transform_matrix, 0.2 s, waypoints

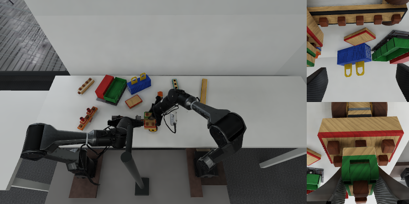R 232 -28 130, 2 51 -86, -100 2 -1, 31. L 199 86 168, 73 0 -68, 1 100 0, 83. Camera -175 -37 889, 54 0 -84, 0 -100 0
right matrix: -0.013 -1.000 0.018 0.232 -0.858 0.021 0.513 -0.028 -0.513 -0.009 -0.858 0.130; gripper: 0.031
left matrix: -0.681 0.006 0.732 0.199 0.006 1.000 -0.002 0.086 -0.732 0.003 -0.681 0.168; gripper: 0.083

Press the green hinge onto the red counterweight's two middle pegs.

right matrix: -0.026 -1.000 0.000 0.229 -0.863 0.023 0.504 -0.029 -0.504 0.013 -0.864 0.122; gripper: 0.000
